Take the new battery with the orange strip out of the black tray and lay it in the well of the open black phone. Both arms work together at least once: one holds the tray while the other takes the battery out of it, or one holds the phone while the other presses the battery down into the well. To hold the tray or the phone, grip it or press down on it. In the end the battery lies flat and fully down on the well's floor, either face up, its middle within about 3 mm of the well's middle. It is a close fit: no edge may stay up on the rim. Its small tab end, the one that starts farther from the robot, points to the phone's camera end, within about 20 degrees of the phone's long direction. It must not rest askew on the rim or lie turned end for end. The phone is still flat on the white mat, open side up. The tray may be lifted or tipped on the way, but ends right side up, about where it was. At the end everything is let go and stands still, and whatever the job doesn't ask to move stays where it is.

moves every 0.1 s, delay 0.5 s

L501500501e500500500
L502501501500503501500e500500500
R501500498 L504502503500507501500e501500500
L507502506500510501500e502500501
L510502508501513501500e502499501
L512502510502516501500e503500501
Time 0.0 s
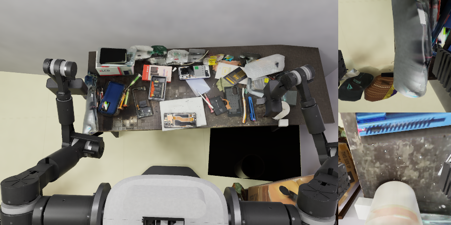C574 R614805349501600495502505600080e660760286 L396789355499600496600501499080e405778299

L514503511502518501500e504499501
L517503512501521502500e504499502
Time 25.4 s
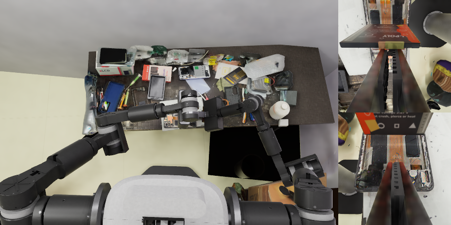C574 R531812337429570499498499600000e630787270 L515792335493600502501502400004e443751314

L491503497
L491503499
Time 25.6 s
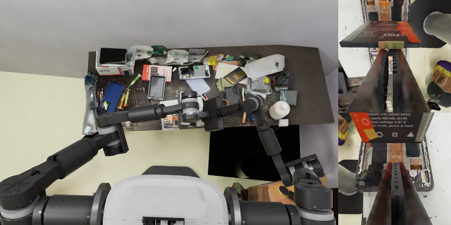C574 R531812337429570499498499600000e630787270 L515793334493600502501502400004e443752314

L488504500500500499496
L486505500e489515493
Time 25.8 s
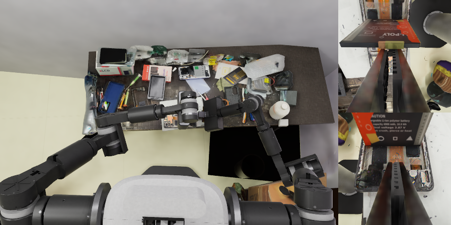C574 R531812337429570499498499600000e630787270 L514795335493600503501503400004e442754313

L490504500e495513491
L493506498500500498496
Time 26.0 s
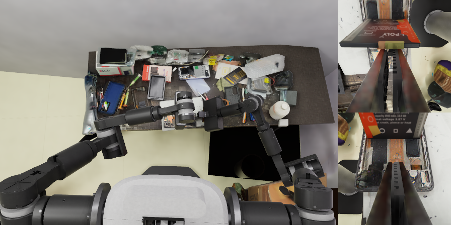C574 R531812337429570499498499600000e630787270 L511795334493600502501503400004e441757312

L490507498
L487508499
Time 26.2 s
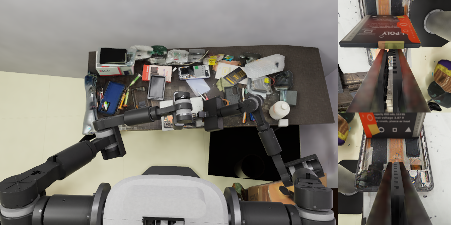C574 R531812337429570499498499600000e630787270 L509796334494600502501502400004e439758311

L492505500
L492506500500500499496e495511491
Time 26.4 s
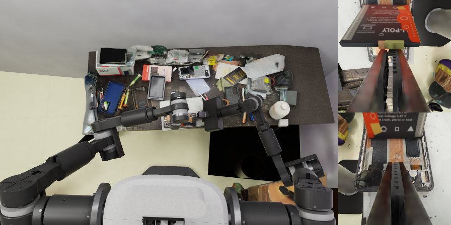C574 R531812337429570499498499600000e630787270 L506796335494600503501503400004e437761310

L491508500e494514489
L491510497499499498496
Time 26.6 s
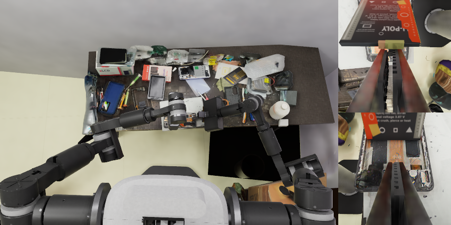C574 R531812337429570499498499600000e630787270 L505797334496600503501503400004e435763309

L493508499
L497508500
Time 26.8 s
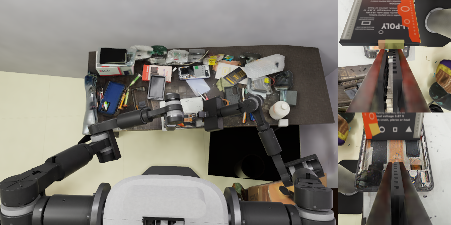C574 R531812337429570499498499600000e630787270 L502799334496600503501503400004e433765309

L502508500
L503507500e504506492
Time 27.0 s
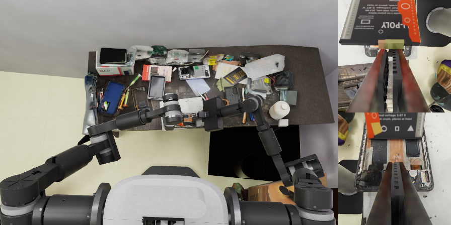C574 R531812337429570499498499600000e630787270 L501800335497600503500503400004e432766307

L503506500500500499496e505507490
L504506498
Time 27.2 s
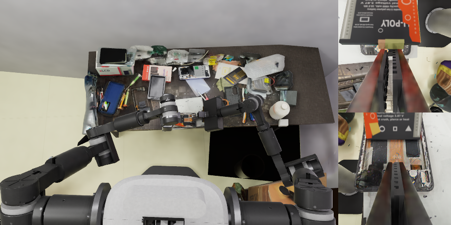C574 R531812337429570499498499600000e630787270 L499802334498600503501503400004e430769306

L502505499
L502504500
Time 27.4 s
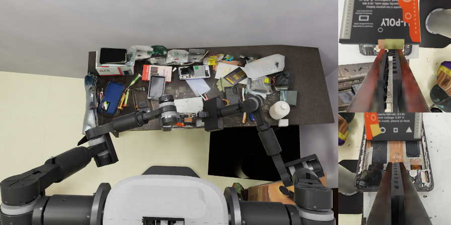C574 R531812337429570499498499600000e630787270 L499803334498600503501503400004e429769305

L503504500
L503503500
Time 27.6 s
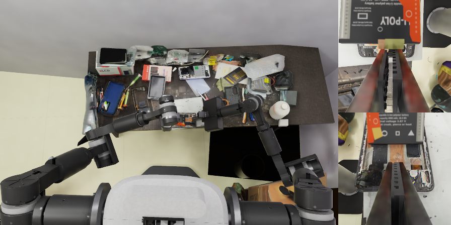C574 R531812337429570499498499600000e630787270 L499805335498600503501503400004e430771304

L502503500e505504494
L502503500e505504493
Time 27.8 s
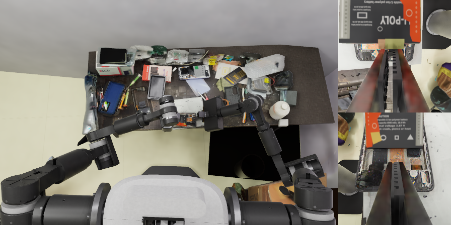C574 R531812337429570499498499600000e630787270 L500806335499600503502503400004e430771303

L503503498
L502502500
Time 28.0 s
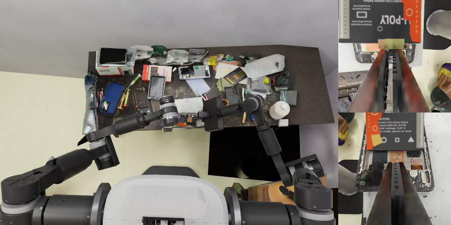C574 R531812337429570499498499600000e630787270 L500807335499600503502503400004e430772303

L502502500
L501502500
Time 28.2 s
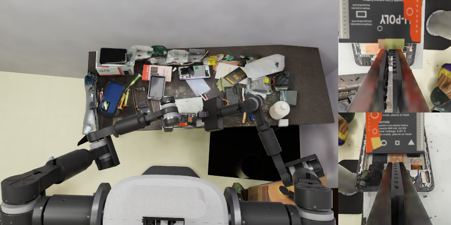C574 R531812337429570499498499600000e630787270 L501808335499600503501503400004e431772302

L501502500
L501502500
